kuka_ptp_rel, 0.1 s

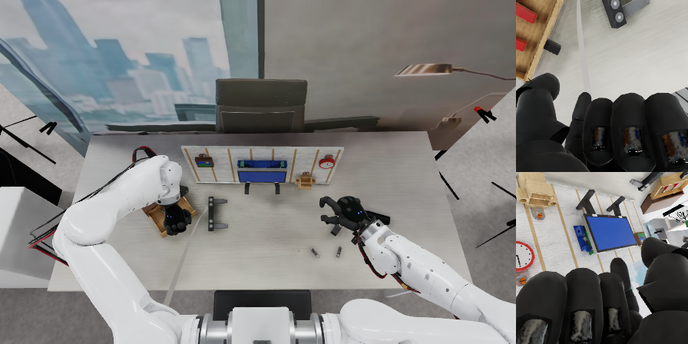R joints -52 7 10 -124 -8 -12 -35, 358 -206 279, 5 85 -52, -99 -2 -14, 23, tips -18 -132 192, -8 -160 191, -19 -118 105, -9 -115 98, 5 -116 88. L joints -15 -50 52 -79 139 2 89, 373 297 152, 27 19 -94, -88 -35 -32, 27, tips -20 137 200, -13 167 192, -13 122 113, 1 121 103, 13 122 91. Camera 22 -5 1233, 45 1 -89, -2 -100 -2

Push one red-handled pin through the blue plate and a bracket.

R: GRIP(24.9)
L: PTP_REL {A1 -0.49, A2 -3.25, A3 2.75, A4 0.90, A5 -0.26, A6 2.97, A7 0.00}
L: GRIP(28.9)
